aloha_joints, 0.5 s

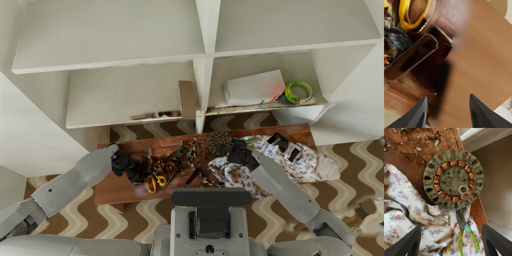R joints -11 -47 34 123 26 -54 53, 494 -152 158, 49 23 -84, 86 -26 44, 66. L joints 43 79 -70 -118 -21 -7 72, 398 357 130, -3 -1 -100, -68 73 1, 45. Camera 37 50 1335, 44 -1 -90, 0 -100 1
[0.756, 1.379, -1.215, -2.059, -0.367, -0.118, 1.259, 0.50, -0.197, -0.822, 0.587, 2.143, 0.456, -0.938, 0.925, 0.73]

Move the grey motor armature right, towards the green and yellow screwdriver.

[0.756, 1.379, -1.215, -2.059, -0.367, -0.119, 1.258, 0.52, -0.543, -0.821, 0.861, 2.034, 0.699, -0.761, 1.326, 0.56]
